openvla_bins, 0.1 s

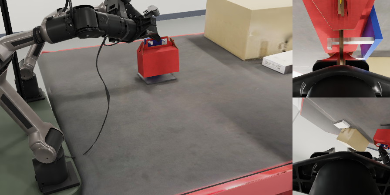R 8 -184 948, 69 2 72, -71 22 67, 26. L 52 -275 1573, 66 51 55, -34 -44 83, 5. Camera 692, 0 -88 -47

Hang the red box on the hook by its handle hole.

128 128 128 128 128 128 78 128 130 129 128 128 128 0
